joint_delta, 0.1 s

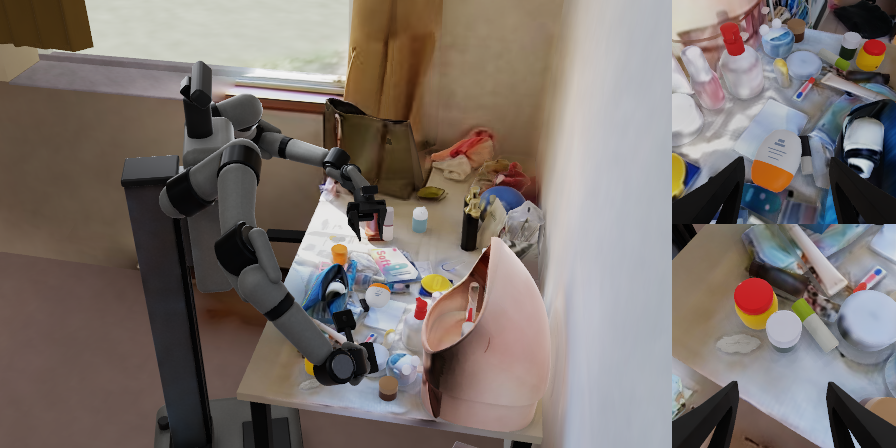R joints -35 82 -65 -70 30 -56 -71, 267 -380 118, -12 69 -71, 98 18 0, 55. L joints -9 53 -26 -125 20 16 -57, 396 19 171, 1 -88 -47, -100 -1 0, 54. Camera 97 -1530 1287, 11 82 -56, 99 -13 0

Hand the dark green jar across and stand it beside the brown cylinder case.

R502494502503500497500501 L500500500500500500500501
